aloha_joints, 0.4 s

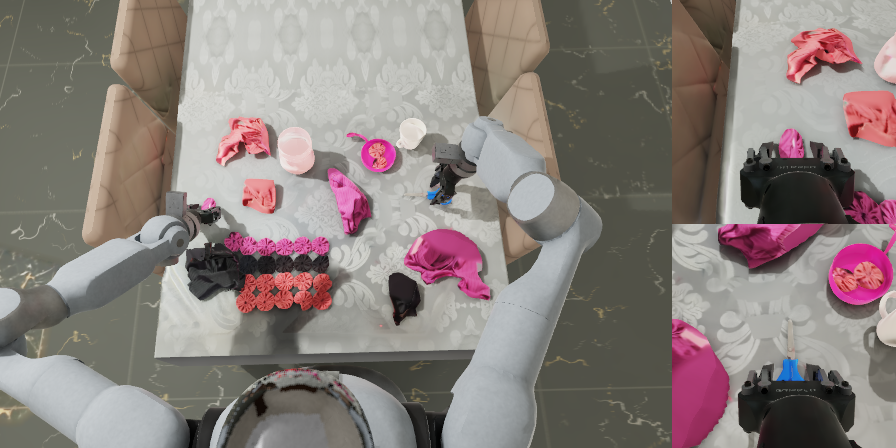R joints 27 64 -122 52 63 3 -50, 582 -295 12, 1 23 -97, 100 -6 -1, 50. L joints -1 -26 77 -94 -102 15 -26, 564 316 10, 58 -7 -81, -12 -99 0, 59. Camera 56 -40 1236, 34 1 -94, -2 -100 -1
[-0.022, -0.456, 1.336, -1.638, -1.782, 0.265, -0.460, 0.58, 0.478, 1.118, -2.125, 0.906, 1.096, 0.052, -0.870, 0.49]

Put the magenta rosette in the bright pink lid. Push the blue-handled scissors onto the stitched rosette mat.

[-0.020, -0.457, 1.336, -1.636, -1.781, 0.263, -0.459, 0.50, 0.478, 1.119, -2.125, 0.906, 1.097, 0.052, -0.869, 0.43]
